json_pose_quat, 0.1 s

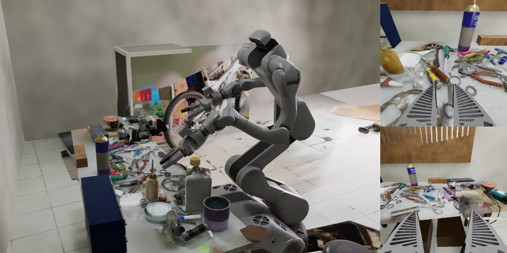R 335 -265 180, 92 -2 -38, -2 -100 0, 119. L 591 129 72, 81 -2 -58, -2 -100 2, 39. Camera 1030 1679 855, -33 -88 -34, -94 35 0
{"right": {"position": [0.335, -0.265, 0.180], "rotation": [0.004, 0.832, -0.009, 0.555], "gripper": 0.119}, "left": {"position": [0.591, 0.129, 0.072], "rotation": [0.010, 0.889, -0.004, 0.458], "gripper": 0.039}}

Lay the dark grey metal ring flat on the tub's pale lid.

{"left": {"position": [0.603, 0.098, 0.071], "rotation": [0.025, 0.885, -0.039, 0.464]}}
